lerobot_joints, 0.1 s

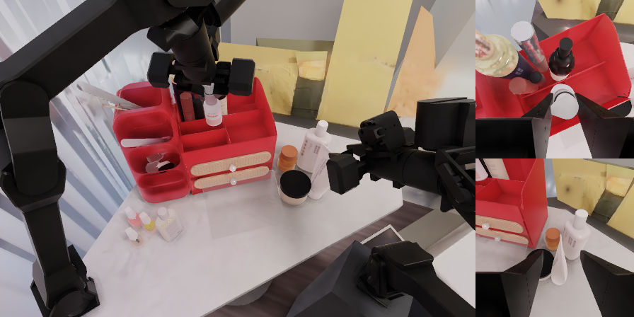R joints -41 31 38 -44 -13 -10, 210 -241 194, 74 33 -58, 41 -91 0, 44. L joints 12 112 129 -85 -15 -32, 321 29 270, 44 -10 -89, -21 -98 0, 21. Camera -101 -10 571, 63 -3 -78, -5 -100 0
{"right_j1.pos": -41.2, "right_j2.pos": 31.0, "right_j3.pos": 38.2, "right_j4.pos": -43.9, "right_j5.pos": -13.1, "right_j6.pos": -9.5, "right_grip.pos": 51, "left_j1.pos": 12.1, "left_j2.pos": 112.0, "left_j3.pos": 129.4, "left_j4.pos": -85.0, "left_j5.pos": -14.7, "left_j6.pos": -32.1, "left_grip.pos": 24}

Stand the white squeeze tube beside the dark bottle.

{"right_j1.pos": -41.3, "right_j2.pos": 31.6, "right_j3.pos": 33.1, "right_j4.pos": -38.3, "right_j5.pos": -13.1, "right_j6.pos": -9.4, "right_grip.pos": 44, "left_j1.pos": 13.2, "left_j2.pos": 113.6, "left_j3.pos": 127.5, "left_j4.pos": -83.9, "left_j5.pos": -12.6, "left_j6.pos": -31.2, "left_grip.pos": 11}
